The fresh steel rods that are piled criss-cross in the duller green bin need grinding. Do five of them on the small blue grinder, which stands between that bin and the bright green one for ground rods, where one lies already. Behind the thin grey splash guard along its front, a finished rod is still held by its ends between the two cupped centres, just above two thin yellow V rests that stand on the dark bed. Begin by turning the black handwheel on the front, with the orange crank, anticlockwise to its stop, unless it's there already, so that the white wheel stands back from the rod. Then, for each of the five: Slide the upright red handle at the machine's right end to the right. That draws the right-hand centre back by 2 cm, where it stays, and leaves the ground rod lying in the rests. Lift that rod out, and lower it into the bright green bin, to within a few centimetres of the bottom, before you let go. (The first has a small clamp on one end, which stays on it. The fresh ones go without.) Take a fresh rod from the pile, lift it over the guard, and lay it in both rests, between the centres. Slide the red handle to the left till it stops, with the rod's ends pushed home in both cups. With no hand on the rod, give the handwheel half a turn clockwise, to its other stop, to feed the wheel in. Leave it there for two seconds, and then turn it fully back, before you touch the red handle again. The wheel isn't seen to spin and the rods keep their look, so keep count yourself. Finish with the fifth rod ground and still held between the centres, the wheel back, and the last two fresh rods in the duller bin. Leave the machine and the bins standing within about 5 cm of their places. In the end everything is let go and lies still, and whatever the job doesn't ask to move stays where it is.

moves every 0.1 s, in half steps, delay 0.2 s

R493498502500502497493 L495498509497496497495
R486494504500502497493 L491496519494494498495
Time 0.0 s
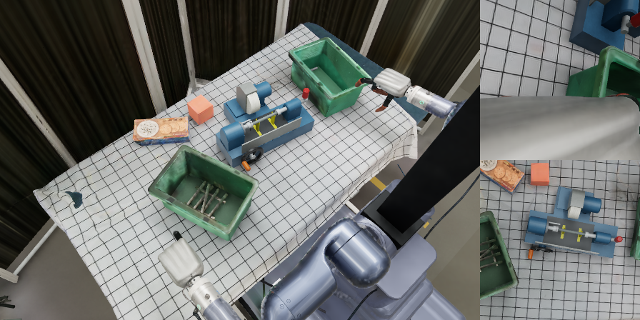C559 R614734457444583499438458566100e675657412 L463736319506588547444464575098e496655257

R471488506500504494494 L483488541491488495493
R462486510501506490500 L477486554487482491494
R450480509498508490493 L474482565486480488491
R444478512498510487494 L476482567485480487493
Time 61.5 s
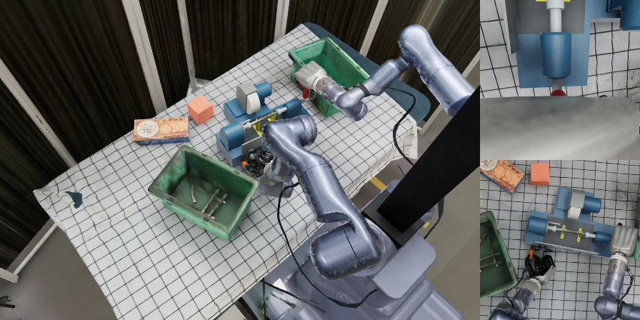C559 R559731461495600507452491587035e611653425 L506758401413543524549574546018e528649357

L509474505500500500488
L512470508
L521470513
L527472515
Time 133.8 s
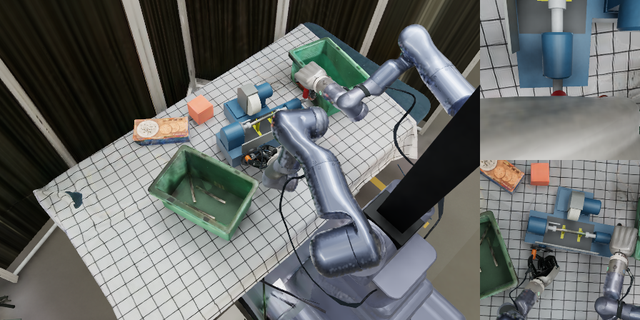C559 R559732461495600507451491587036e611653425 L508753402413543524549574546018e532644358

L493516496
L495512496
L497512497
L498512499
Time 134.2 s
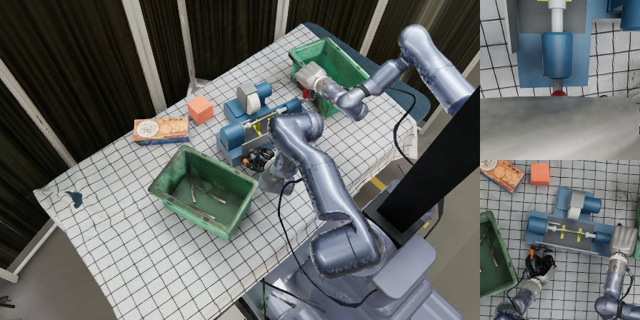C559 R559732461495600507451491587036e611653425 L507755401413543523549574546018e531647358

L498514499
L498514499
L500508500
hold
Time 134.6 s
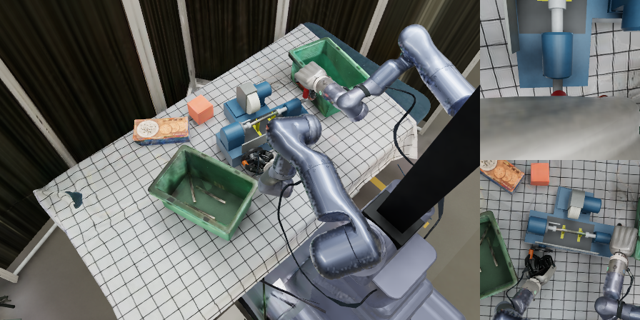C559 R559732461495600507451491587036e611653425 L506758401413543523549574546018e530650358

hold
hold
hold
R502500501500500500485 L500500500500500500528
R502500501500500500485 L500500500500500500528
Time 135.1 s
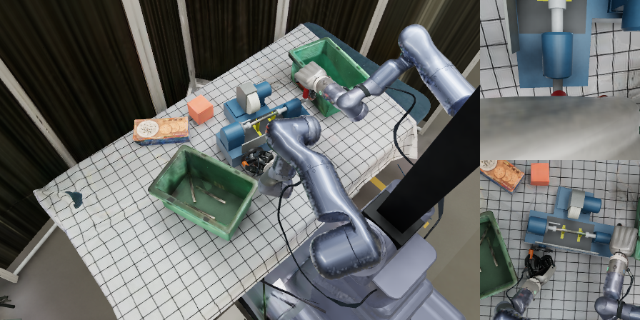C559 R559732461495600507451491587036e611653425 L506759401413543523549574546018e530650358

R503502500500500500485 L500500500500500500515
R503502500500500500492 L500500500500500500505
R503500500498500499492 L513492498501498498500
R503502500498500499492 L524482494504494495500
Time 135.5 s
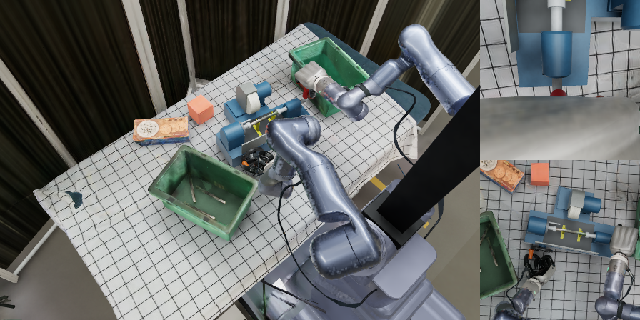C559 R559732461495600507451491587022e611653425 L506759401413543523549574546033e531650358

R513502506500500500492 L528470495508486488500
R522500511 L521462494510476485500
R529500515 L511458496513472482500
R529502515 L505460497514472481500
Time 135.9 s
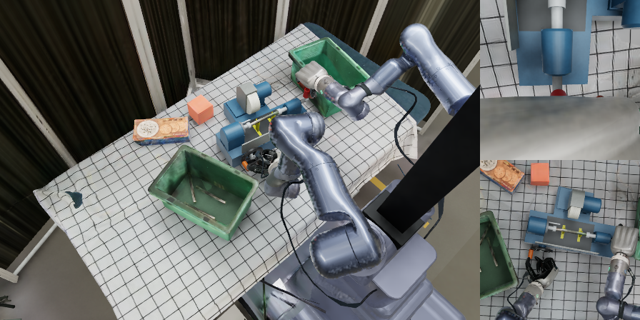C559 R561732462495600507451491586022e613652426 L510754399414548516548568555033e532646358

R519502509 L495462496514470481500
R512500505 L491464495513470482500
R507500504500502497526 L487464497513470482500
R506502502500504497526 L487466497514470481500
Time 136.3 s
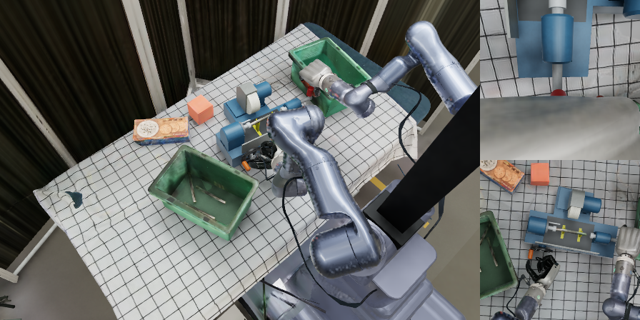C559 R563732463494600507450491586022e616651427 L510746398419559503543556571033e529641356

R504494501501504498506 L483466495514470481500
R495486496 L481468494513470482500
R488476492 L480468496515470483496
R482468490500498503500 L478470494516470482500
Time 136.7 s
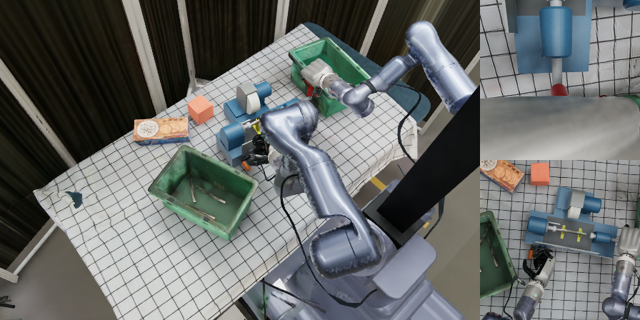C559 R565731464496600507452492587034e615650426 L506739397429570492533543584034e525636354

R463478478500498506500 L473472495514468481500
R453490469502500507500 L473472495513468482500
R442502460501498508500 L473476495515470483500
R441506461501498508500 L474480493515470483500
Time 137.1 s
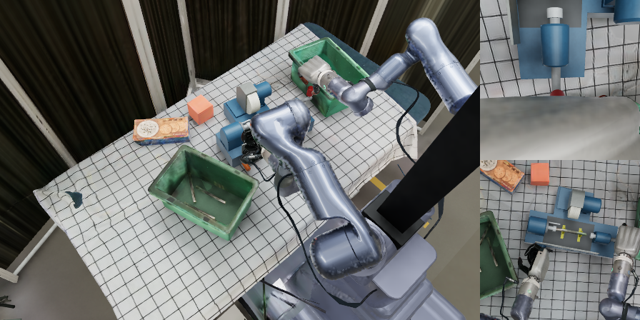C559 R558726460493599508451490587034e611650425 L501733396442580485517530594034e520632351

R439508463501500508496 L471482493515470483500
R438510464501500508500 L471482496516470482500
R438512464501498508500 L470486495516470482500
R438512464502498510500 L469488496515470483500
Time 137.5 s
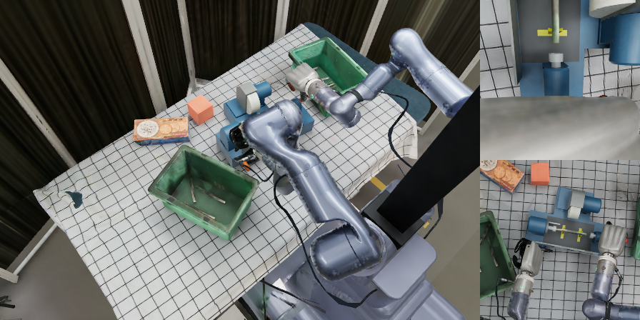C559 R547728453488599509452486587034e601655421 L495730395456588483498518598034e516630348

R438512464502498510500 L469492499515470483500
R438514464502498510500 L469494499517470483500
R438518467502498510495 L470496498517470483495
R440524468502498510495 L469496499516470485495
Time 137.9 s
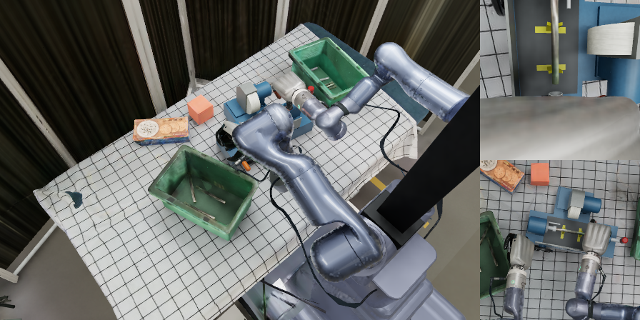C559 R536730447482598510452482586034e594660416 L489728394470594485481510598034e512630345

R447534472502498510500 L470496501516470485500
R454540473501496508500 L472496499518470486500
R470542482 L473498498518470486500
R482540490500498503500 L473500498518470486500
